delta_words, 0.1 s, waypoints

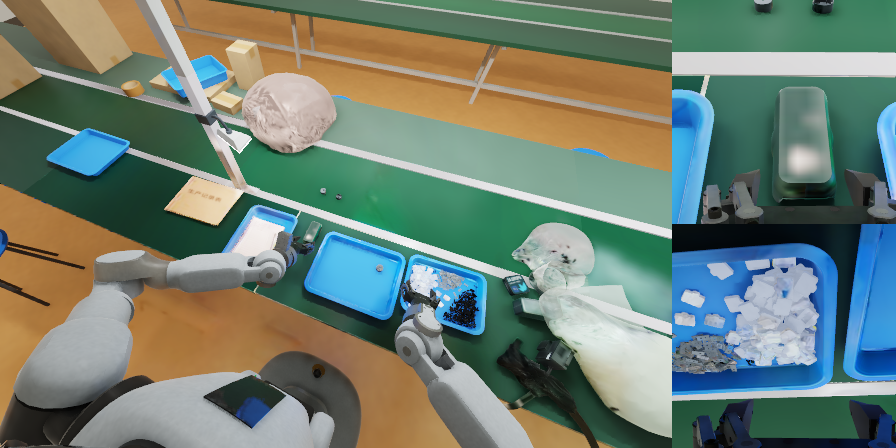R 259 790 237, 30 71 64, -90 0 43, 69. L -132 887 457, 25 70 66, 94 0 -35, 63. Camera 922, -1 86 51, 100 2 0

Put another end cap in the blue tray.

R right 0 tipaway 0 open 1 L right 11 up 26 away 39 tipaway 0 close 9
